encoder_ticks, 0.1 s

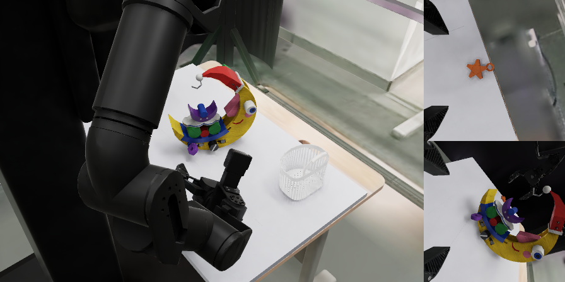R joints 44 -25 7 -91 -18 -14 51, 122 -114 100, 35 86 -37, 74 -50 -46, 108. L joints 5 62 -35 -109 140 -17 59, 278 361 81, 7 3 -100, 94 -33 6, 107. Camera -320 -720 898, 45 58 -68, 79 -61 0
2548,1769,2128,1013,1849,1885,2629,108,2108,2759,1645,802,3636,1853,2718,107

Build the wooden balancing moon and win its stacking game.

2548,1769,2128,1013,1849,1885,2629,108,2091,2747,1657,838,3663,1859,2728,108
